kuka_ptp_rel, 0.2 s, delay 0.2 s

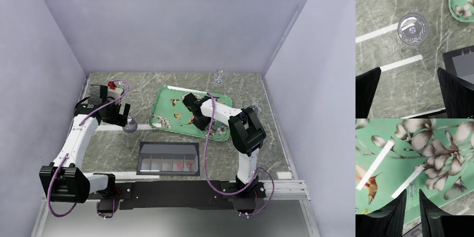R joints 33 111 78 -54 23 80, 319 -135 31, 26 -31 -92, -73 -68 2, 18. L joints -4 71 63 -48 8 12, 290 276 168, 54 -16 -83, -29 -96 -1, 86. Camera -178 6 948, 52 -1 -86, -1 -100 1

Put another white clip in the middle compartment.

R: PTP_REL {A1 0.40, A2 0.28, A3 -0.46, A4 0.55, A5 0.02, A6 0.39}
R: GRIP(17.3)
